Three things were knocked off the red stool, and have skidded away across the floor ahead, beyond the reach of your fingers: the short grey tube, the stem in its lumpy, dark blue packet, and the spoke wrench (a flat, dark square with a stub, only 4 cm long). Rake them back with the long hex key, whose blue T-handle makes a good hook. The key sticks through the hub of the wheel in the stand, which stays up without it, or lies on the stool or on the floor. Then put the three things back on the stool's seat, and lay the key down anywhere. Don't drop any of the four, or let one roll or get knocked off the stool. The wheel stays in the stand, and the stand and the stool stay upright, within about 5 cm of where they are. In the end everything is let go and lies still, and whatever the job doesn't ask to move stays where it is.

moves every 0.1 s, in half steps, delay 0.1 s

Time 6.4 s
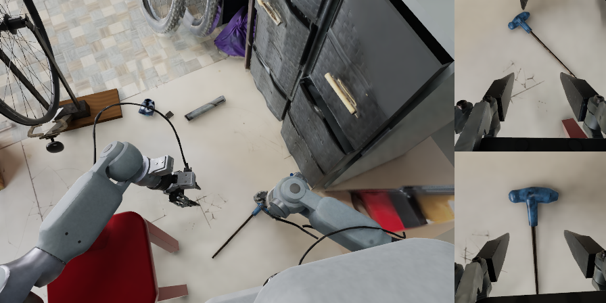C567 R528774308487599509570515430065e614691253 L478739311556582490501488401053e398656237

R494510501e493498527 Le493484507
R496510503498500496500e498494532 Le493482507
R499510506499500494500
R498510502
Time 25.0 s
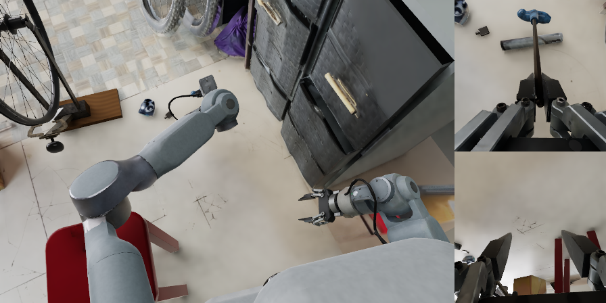C567 R552740301447585505491501400059e624681212 L483739391487586550592491539008e436653287

L501498506
hold
hold
hold
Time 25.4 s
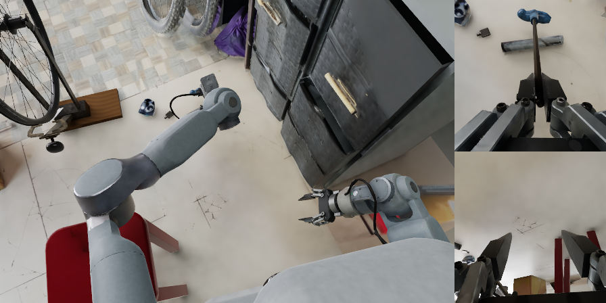C567 R552740301447585505491501400059e624681212 L483739392486585550591492540008e438653288

hold
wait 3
L502530502
L502560504
L498552496
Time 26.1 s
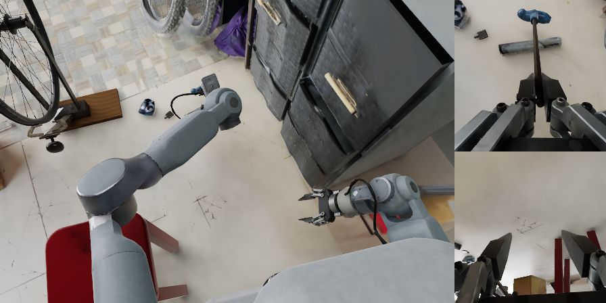C567 R552740301447585505491501400059e624681212 L484741394486585551592491539008e439654288

L494552497496498500493
L499562506494498497493
L498552498494498499493
L511516475490492499493
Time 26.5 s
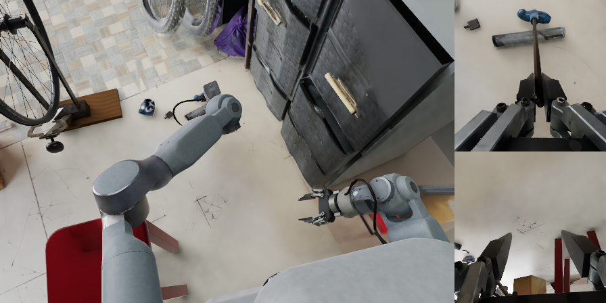C567 R552740301447585505491501400059e624681212 L484752394487586549592492539008e444657288

L536490456489486495493
L544486469493492493493e511516493
L549488466491494493493e515518494
L546488453489486493493
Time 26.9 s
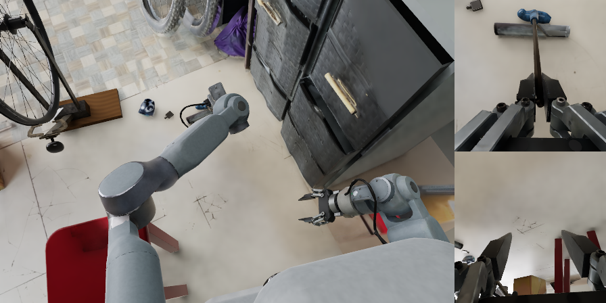C567 R552740301447585505491501400059e624681212 L488752387485590542588493546008e447659288

L544490467493492495493
L547488465491492495493
L544486453489486495493
L540488467493492493493
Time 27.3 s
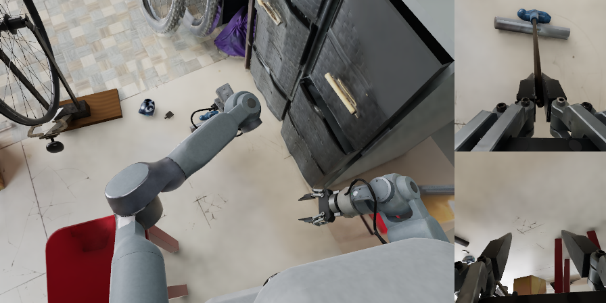C567 R552740301447585505491501400059e624681212 L497749378484593532583495556008e450660288

L543490463493496493493
L540488451491490495493e503494504
L539492460495494495493e501486508
L537492462496500498493
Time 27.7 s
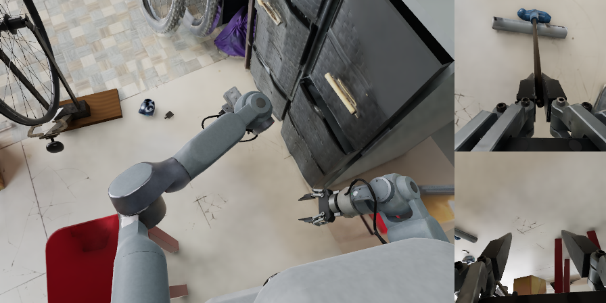C567 R552740301447585505491501400059e624681212 L504747371486595527579494560008e452661288

L534492450494498497493
L529494457
L532498454
L533498444496500498493e489484507
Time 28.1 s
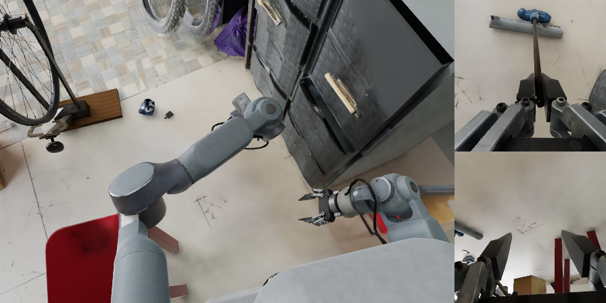C567 R552740301447585505491501400059e624681212 L510745363487596525579495561008e452660289

L530500451e490474513
L520496464
L518496464498500500493
L525498459
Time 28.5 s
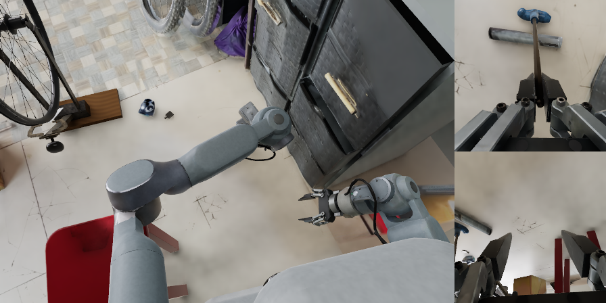C567 R552740301447585505491501400059e624681212 L516745353488597522579495562008e450657290

L520500468e497476512
L518500472498500498493e496468518
L510496483
L510498483
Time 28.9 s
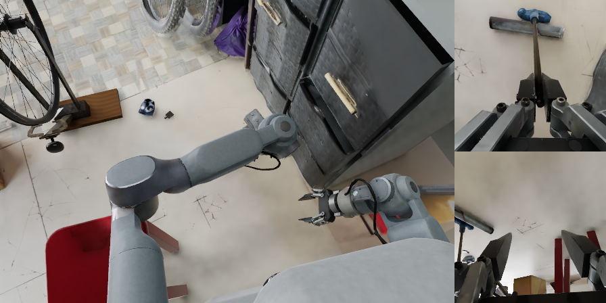C567 R552740301447585505491501400059e624681212 L519744348489597521578495562008e450654292

L510500483
L510500483498502498493e501478512
L510502481e501474512
L506498487
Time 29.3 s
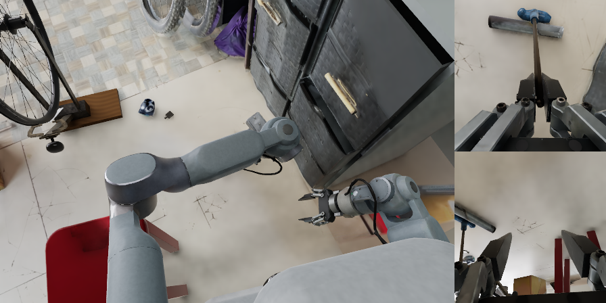C567 R552740301447585505491501400059e624681212 L520744346490597521578495562008e450653292

L508500487
L507500491
L503500494
L501500494
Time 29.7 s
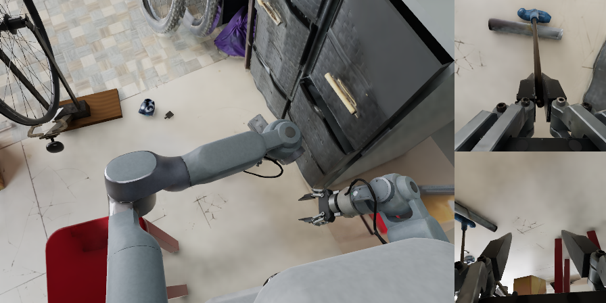C567 R552740301447585505491501400059e624681212 L521744344490597521579495562008e450651293

L501500494
hold
hold
hold
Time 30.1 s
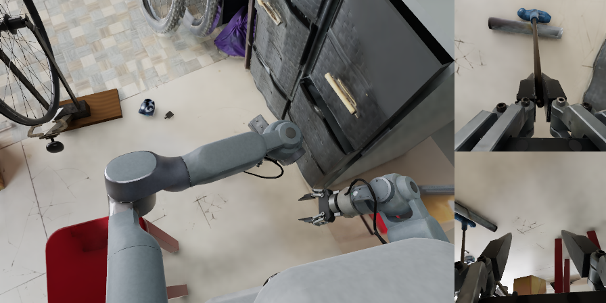C567 R552740301447585505491501400059e624681212 L522744344490597521579495561008e449651293

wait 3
L498470504502500502493
L495438509507498505493
L475442527513502506493
L452464532515508508493
L444482527511506507493e463458504
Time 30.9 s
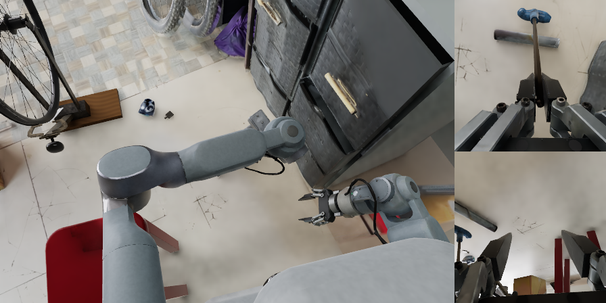C567 R552740301447585505491501400059e624681212 L515735347485595528579495560008e446645294

L449496524509508505493e464462500
L440506531511510505493
L432516528509508505493
L460510517504506502493
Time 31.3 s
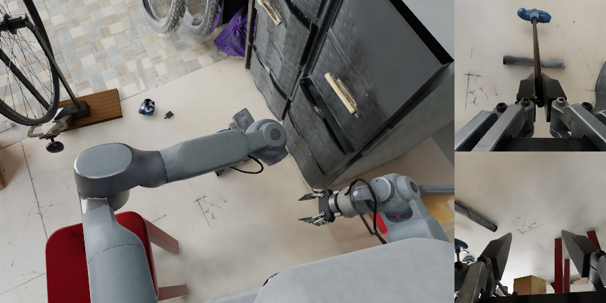C567 R552740301447585505491501400059e624681212 L505736352484593534583493556008e438641293

L461506519504506500493
L450506528506508499493
L430510532508508501493e450484478
L459506521506506501493
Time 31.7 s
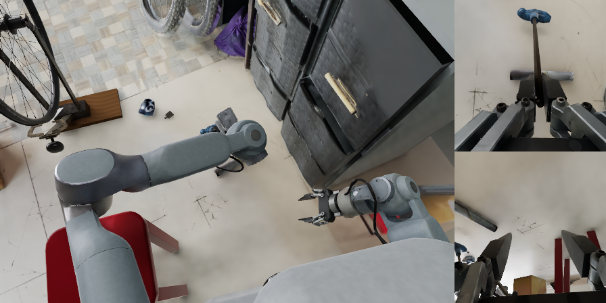C567 R552740301447585505491501400059e624681212 L495738357486591538585492552008e431640290

L459502519504506498493
L450502528504510497493
L427504535506508497493
L457502525504506498493
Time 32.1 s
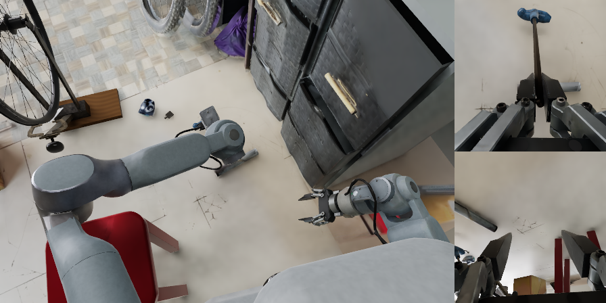C567 R552740301447585505491501400059e624681212 L485739361490590542588488546008e423638285

L455500523502504498493
L448498532505508495493
L423500539504506497493
L450500526e477504477
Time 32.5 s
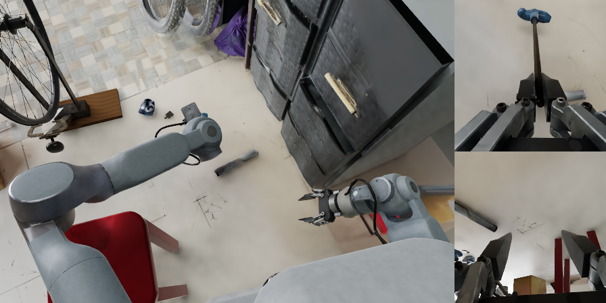C567 R552740301447585505491501400059e624681212 L475740366495589545590485541008e416636280

L455496525502504498493e479508477
L450498530503508494493
L425498537504506497493
L450496526
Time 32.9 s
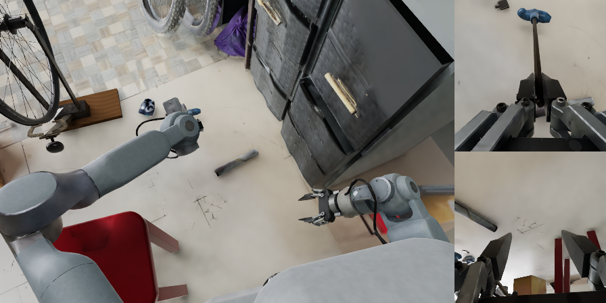C567 R552740301447585505491501400059e624681212 L465740371500589546592482536008e411636276

L450496526502504500493
L446496532502510498493
L421494539504506500493
L445496525e491504489
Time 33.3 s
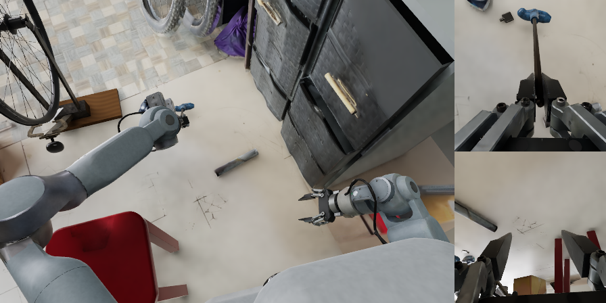C567 R552740301447585505491501400059e624681212 L453740378504588548593480530008e408634273

L451496524502502502493e495506491
L446496530502506500493
L425494535502506502493
L445494525
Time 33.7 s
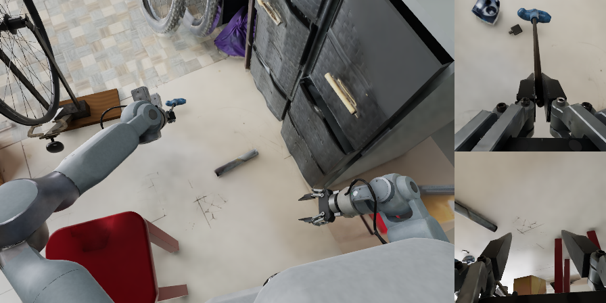C567 R552740301447585505491501400059e624681212 L444740381505588548595480526008e407634271

L446494526502502504493
L442496529503506504493
L425494535503504506493
L449496522
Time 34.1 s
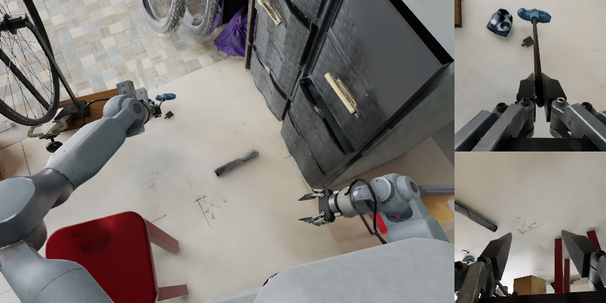C567 R552740301447585505491501400059e624681212 L433739386505587549596483522008e407633272

L451494524502502504493
L450496526503506506493
L438494529503504508493
L451496522501502506493
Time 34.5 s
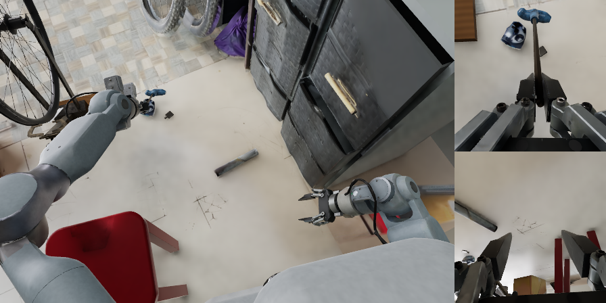C567 R552740301447585505491501400059e624681212 L423739391503587550597486518008e408632273

L472496517
L476496513502502504493
L478496513e508484513
L476496513e508482513
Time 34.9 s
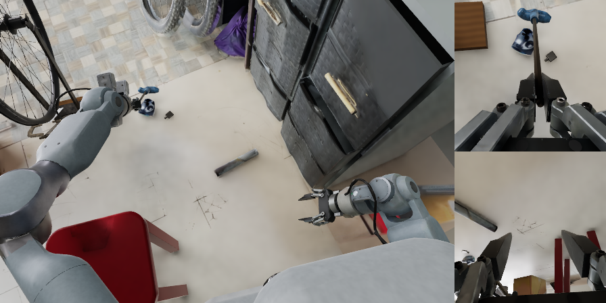C567 R552740301447585505491501400059e624681212 L417739393502587550598488517008e409632275

L476494513502502504493
L481494510
L487494510502500502493
L487494510
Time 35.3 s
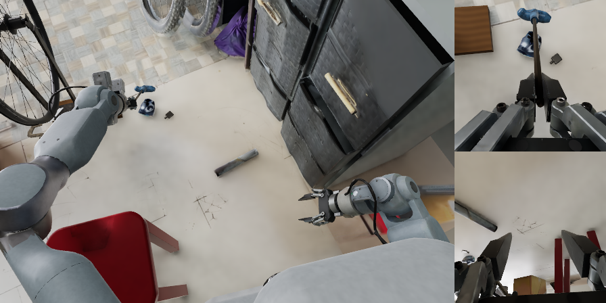C567 R552740301447585505491501400059e624681212 L413739395501586550598490516008e410630277

L487496510502502502493
L487496508e507486511
L493496505e507486509
L495494505
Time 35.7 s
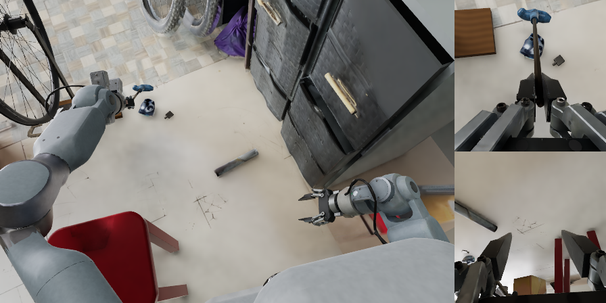C567 R552740301447585505491501400059e624681212 L411739395500586551598491515008e411629278

L499494506
L501496506
L501496506
L500496504
hold
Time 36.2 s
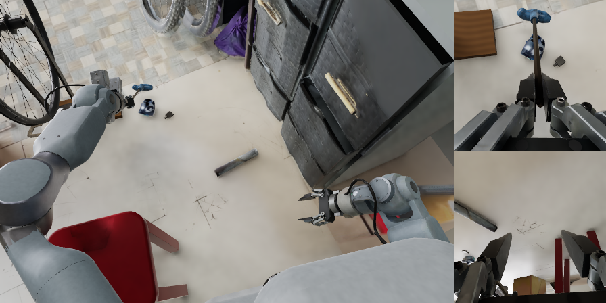C567 R552740301447585505491501400059e624681212 L411739396500586551598491515008e412629278

hold
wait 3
L499528506494500499493
L498556514488500499493
L495560495484502500493
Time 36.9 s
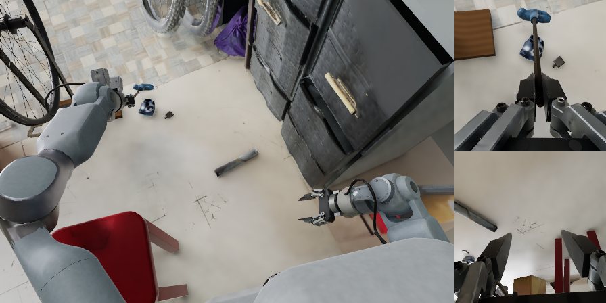C567 R552740301447585505491501400059e624681212 L412742398502587549598490514008e414630280

L481546477484500502493
L476514453485506504493
L488492434486514502493
L496492449490510499493
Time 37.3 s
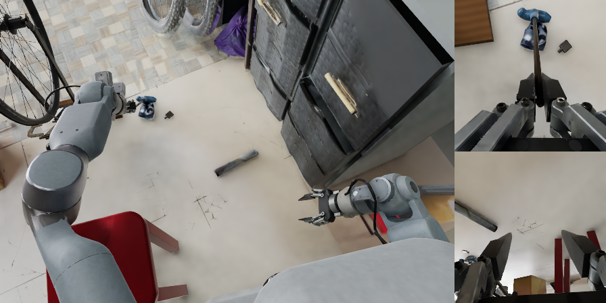C567 R552740301447585505491501400059e624681212 L410748392502592539599493511008e420633284

L506488452486514500493
L510482437480524502493e490448501
L498484451484518502493e495452505
L493496445492508503493
